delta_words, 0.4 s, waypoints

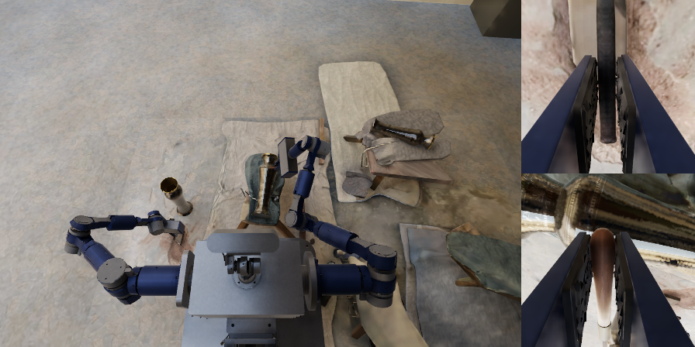R 59 1074 652, -31 92 22, 6 25 -97, 11. L -483 1411 442, 1 100 3, 100 -1 -9, 9. Camera 1502, -1 87 50, 100 1 0

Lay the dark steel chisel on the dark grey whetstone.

R left 22 up 8 away 4 tipleft 2 close 11 L left 6 down 21 near 1 tipaway 0 close 9
